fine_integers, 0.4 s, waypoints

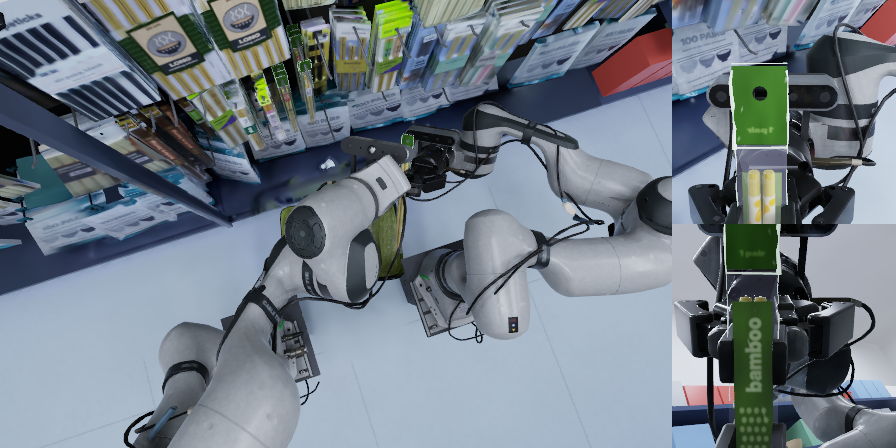R 224 -173 748, -36 68 64, 58 70 -42, 21. L 251 -173 786, 26 -64 -72, -58 -70 42, 22. Camera 98 29 1514, 13 -5 -99, -31 -95 1
22408,-17341,74820,-6511,-5975,-4762,2122,25129,-17332,78622,23801,-6566,6062,2155

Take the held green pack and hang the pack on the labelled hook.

22492,-17233,74728,-6517,-5975,-4758,4244,25099,-17338,78643,23815,-6695,5970,0
